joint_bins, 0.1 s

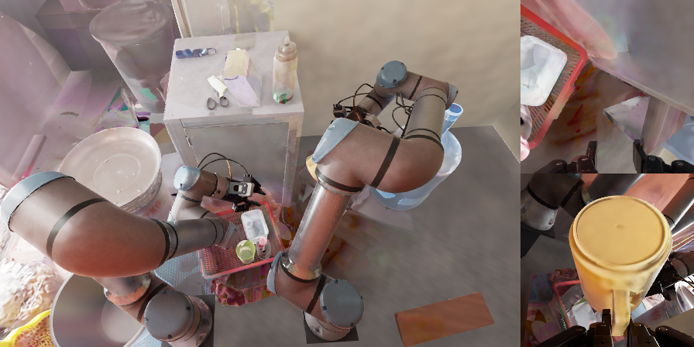R joints 57 -58 70 -39 -71 -39, 483 -277 438, -52 73 -45, 33 65 68, 15. L joints 57 -83 144 -185 -122 97, 376 -27 315, 11 -71 -70, 62 -50 61, 40. Camera -101 -24 1202, 55 -1 -83, -5 -100 -2

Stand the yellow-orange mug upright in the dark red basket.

127 126 133 137 131 118 1 126 128 125 112 126 104 115
